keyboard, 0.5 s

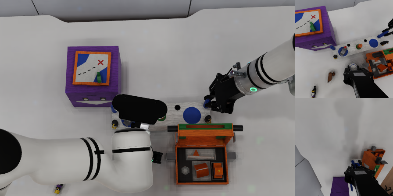R 141 854 273, -42 91 -2, 5 -1 -100, 13. L -11 904 160, 3 99 17, 98 0 -20, 37. Camera 931, 0 95 31, 100 0 0

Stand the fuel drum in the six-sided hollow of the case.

R> x13 L> f1 s1 z14
